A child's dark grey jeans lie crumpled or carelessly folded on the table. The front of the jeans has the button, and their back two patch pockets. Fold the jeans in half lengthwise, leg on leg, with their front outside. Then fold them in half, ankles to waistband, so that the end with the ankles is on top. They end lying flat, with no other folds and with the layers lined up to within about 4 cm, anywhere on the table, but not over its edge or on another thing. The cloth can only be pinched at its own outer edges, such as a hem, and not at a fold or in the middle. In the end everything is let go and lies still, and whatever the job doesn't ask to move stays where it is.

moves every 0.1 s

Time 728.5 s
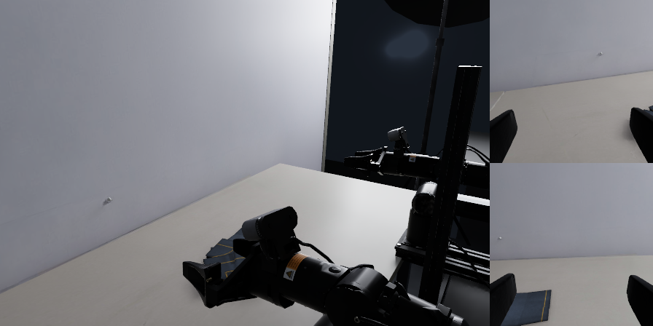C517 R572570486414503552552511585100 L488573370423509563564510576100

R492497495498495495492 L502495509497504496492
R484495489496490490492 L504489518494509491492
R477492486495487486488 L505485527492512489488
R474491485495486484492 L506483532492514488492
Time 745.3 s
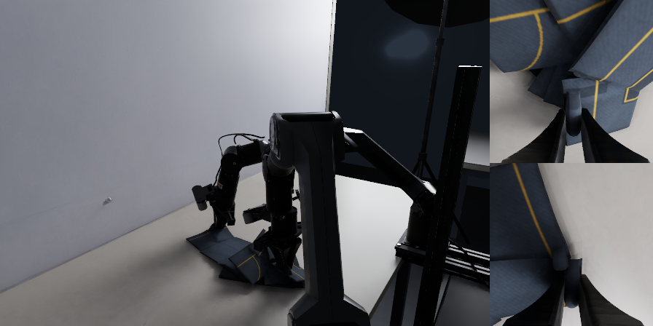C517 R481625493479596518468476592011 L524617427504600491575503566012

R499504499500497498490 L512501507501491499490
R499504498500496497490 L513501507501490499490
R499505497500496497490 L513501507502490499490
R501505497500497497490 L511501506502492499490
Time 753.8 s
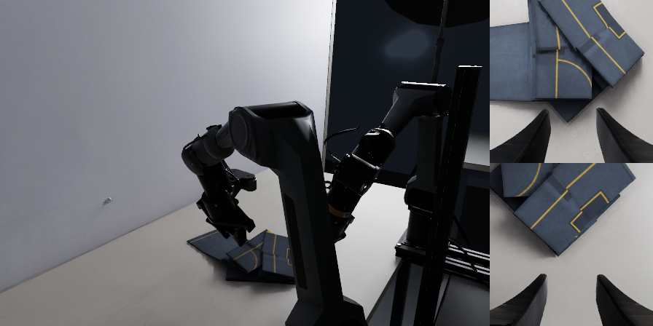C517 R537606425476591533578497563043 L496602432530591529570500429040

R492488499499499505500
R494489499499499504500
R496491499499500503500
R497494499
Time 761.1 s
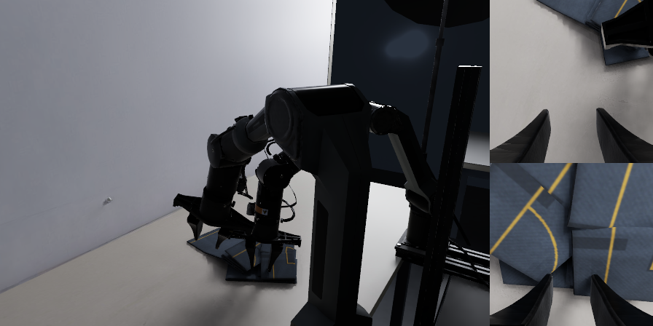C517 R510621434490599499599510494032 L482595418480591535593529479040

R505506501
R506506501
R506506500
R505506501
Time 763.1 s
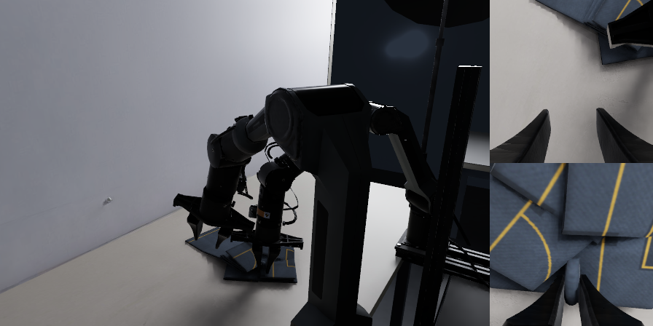C517 R511623434491600500599509494011 L482595418480591535593529479040

R499498499
hold
hold
hold
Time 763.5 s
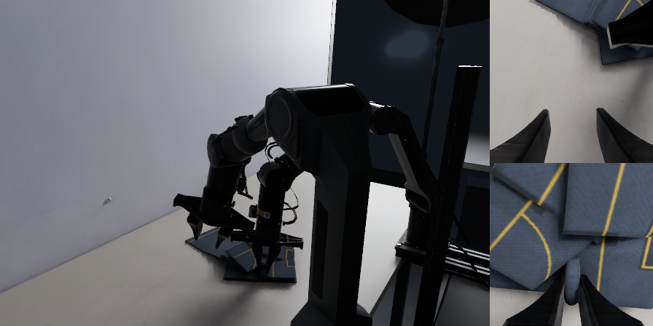C517 R511623434491600500599509494011 L482595418480591535593529479040

hold
hold
hold
hold
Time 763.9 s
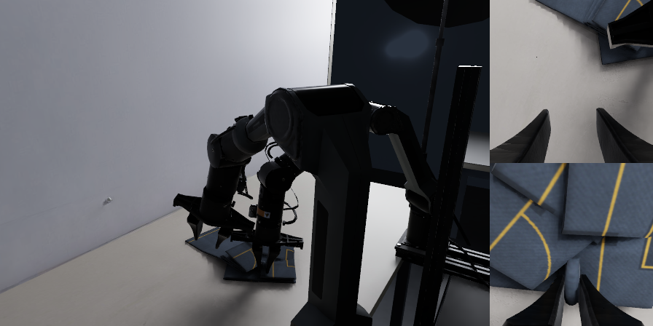C517 R511623434491600500599509494011 L482595418480591535593529479040

hold
hold
hold
hold
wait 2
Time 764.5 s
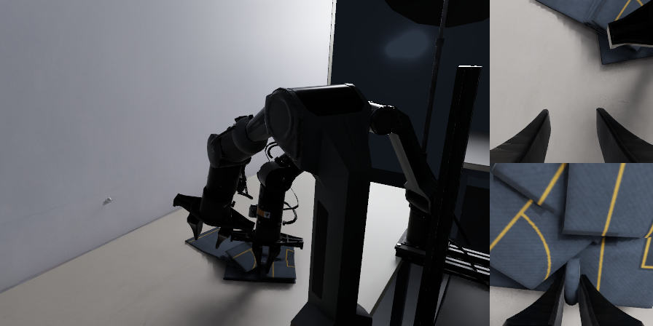C517 R511623434491600500599509494011 L482595418480591535593529479040

R506493502502493504490
R513487503503486507490
R519485505504481509490
R519487506504478510490
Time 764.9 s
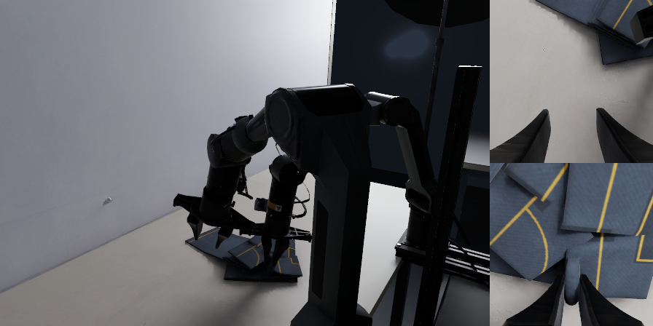C517 R516618435484599501599516507011 L482595418480591535593529479040

R520490508504477511490
R519493509504477511490
R518494510503477511490
R517494511501477512490
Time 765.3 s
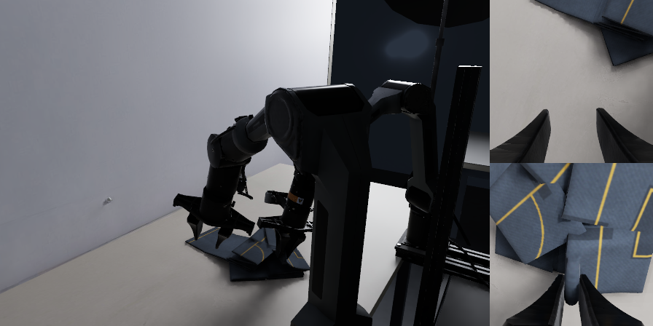C517 R523615438473596499591526532011 L482595418480591535593529479040

R515494512500477512490 L509505510500498492500
R514495513500478512490 L517511520500495485500
R511495513499478512490 L526516527499493479500
R509495513498478512490 L532519528499493476500
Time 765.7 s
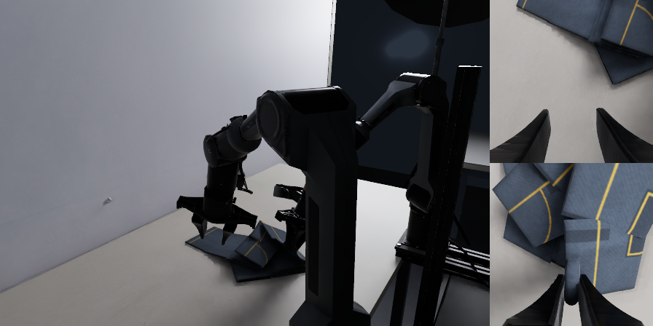C517 R528612442462592489576537553011 L485597425490593536597517484040

R506495513497479511490 L534518528498494475500
R504496511497481511490 L533515525498494476500
R502497509498486509490 L527511519498496481500
R501498508498488508490 L524509515499497484500
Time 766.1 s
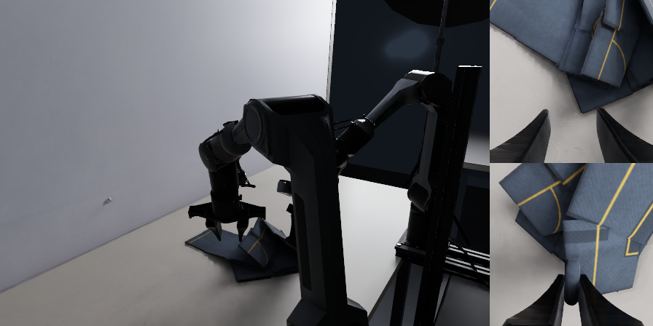C517 R530611444457587477560547565011 L493601433508593535599495490040

R500498509498490506490 L521507513499497486500
R501499508498491505490 L519506512499498487500
R502500506498493503490 L518506509498498489500
R503501504498494502490 L516505507498499490500
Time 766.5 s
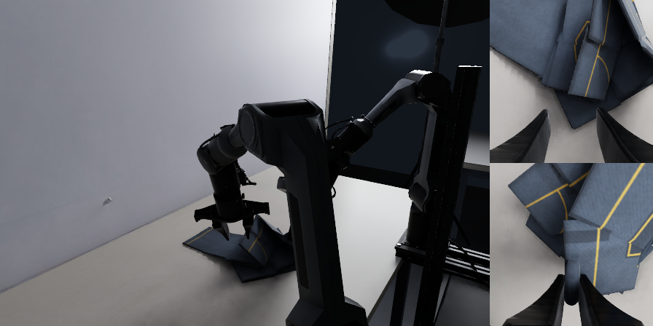C517 R529610447454584471550552569011 L497603438516592536599485493040

R504501504498495502490 L514504505498499492500
R504501505497493503490 L511503503498499494500
R505501506497490503490 L509503500498500495500
R504500507496488504490 L507502499499500496500
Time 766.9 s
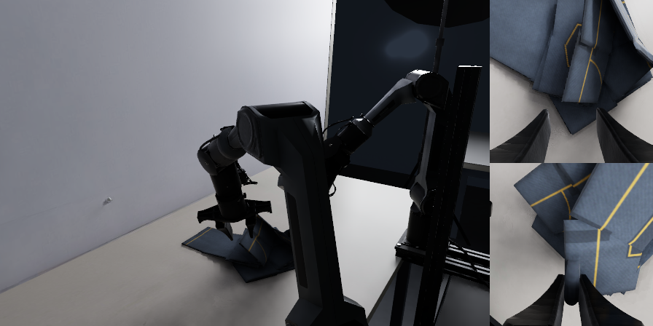C517 R530609448453581465542555572011 L499603439519591536598482494040

R504502506496490504490 L506502498499500497500
R503503503497494502490 L505502498499500497500
R502504501498497500490 L505502498498500497500
R503505500 L505502498
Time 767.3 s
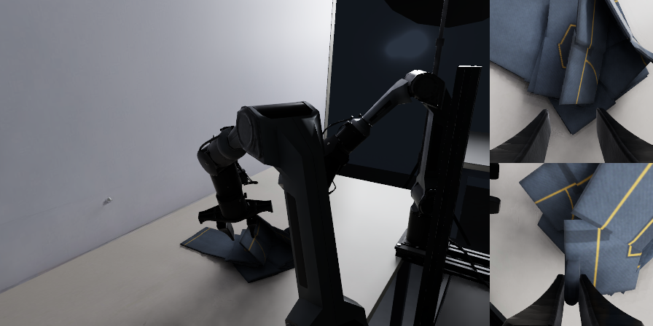C517 R530608450453579460535558573011 L500603439521591536598480494040

R503505500 L503502498
R502504500
R502504500
R502504500
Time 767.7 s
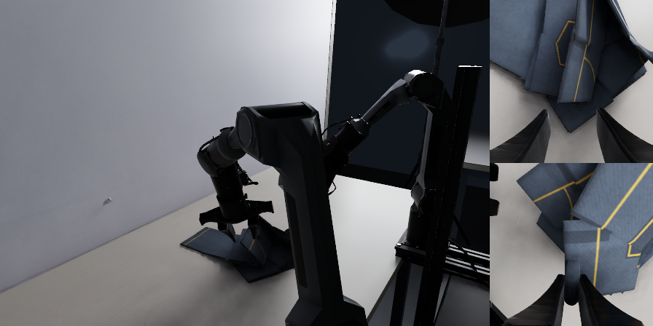C517 R531609450454579459535558573011 L501604439522591535598479494040

R501503500
hold
hold
hold
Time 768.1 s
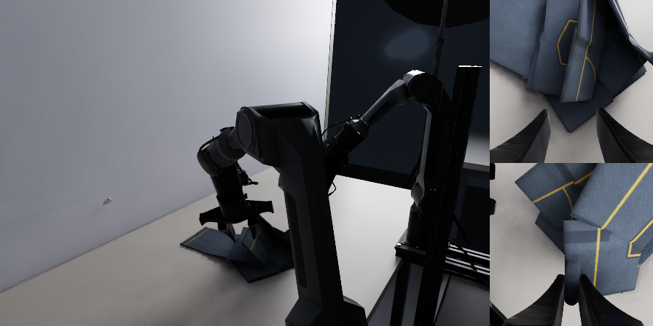C517 R531609450454579459535558573011 L501604439522591535598479494040

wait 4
L501501503502502505500
L502502505503504509500
L502503506504506512500
L500503506505507515500
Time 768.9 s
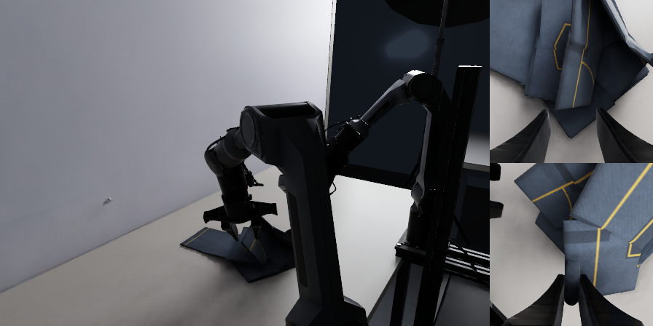C517 R531609450454579459536558573011 L502605440518592536598485490040

L499503507506507516500
L499502507506507516500
L499501507506507516500
L499501507506507516500
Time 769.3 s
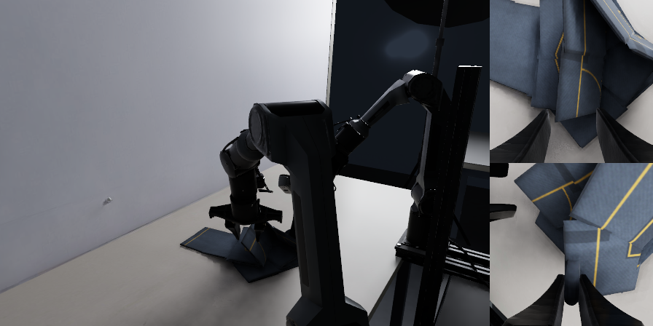C517 R531609450454579459536558573011 L503606443507592539598501481040

L499501507506506515500
L498502507506505513496
L498502507505504511500
L498502507504504509500
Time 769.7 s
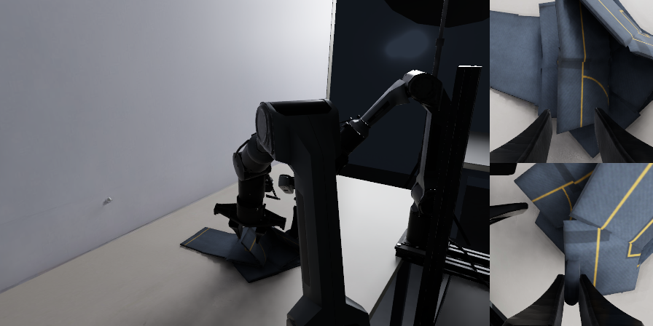C517 R531609449454579459536558573011 L503607445499590543596513476036

L498503506503502506500
L498505505502502504500
L498508504501501503500
L498507502
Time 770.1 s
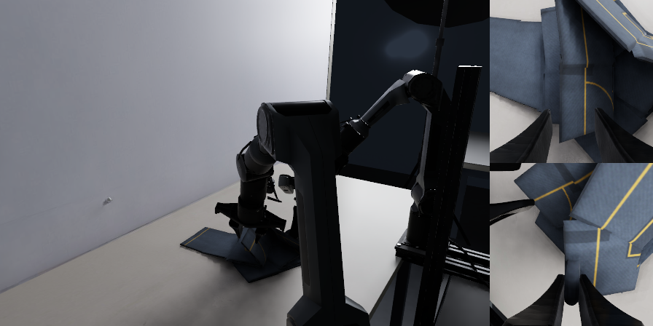C517 R531609449454579459536558573011 L503609446497590544595516475036

L498507503
L498507504
L498509505
L499506504
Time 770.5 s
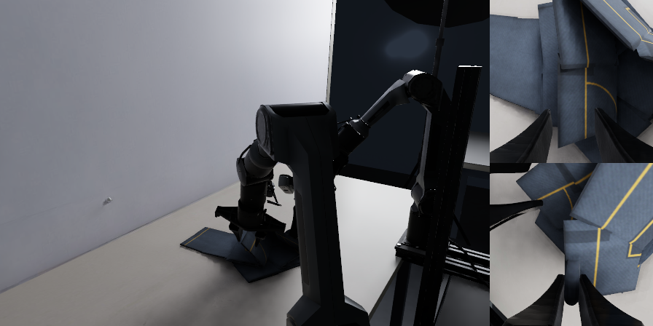C517 R531609449454579459536558573011 L503611447496590544595516475036

L499505505
L498505506
L498507507
L498505506
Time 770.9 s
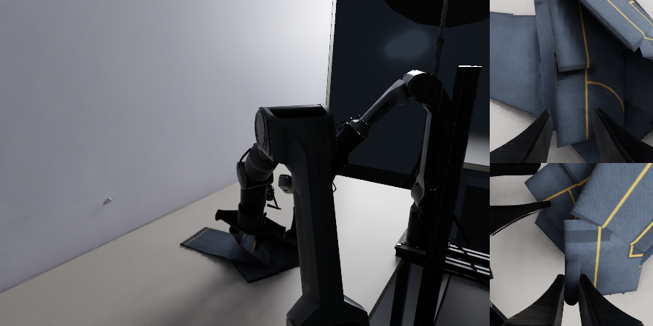C517 R531609449454579459536558573011 L503614447496590543595516475036

L498501506503501502500
L498498505503501502500
L498497505503501502500
L499498504
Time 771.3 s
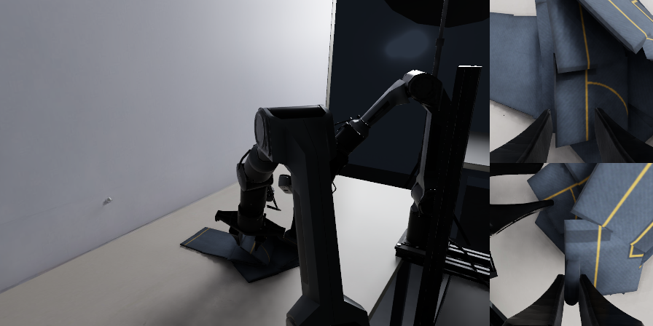C517 R531609449454579459536558573011 L503614448496590544595516475036

L499498504
L499498503
hold
hold
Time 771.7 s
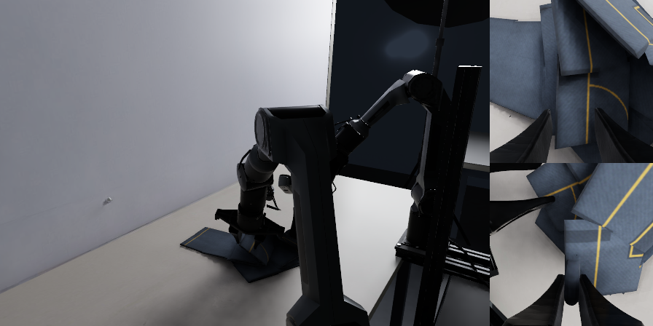C517 R531609449454579459536558573011 L502614449495589546595518475036

hold
hold
L498501500499500500491
L496502501499500500491
L496502501499500500468
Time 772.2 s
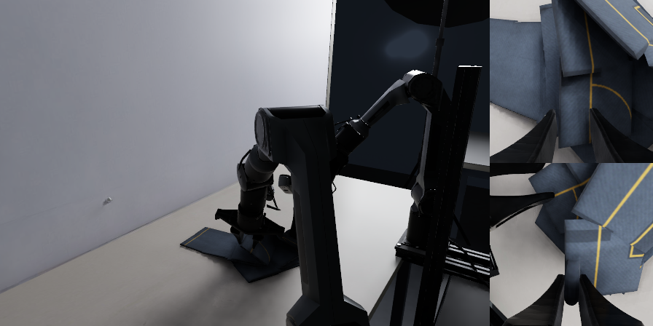C517 R531609449454579459536558573011 L502614449495589546595518475022

L497501501499500500472
L497500500500500500486
L497500500500499500486
L497500500500499500486
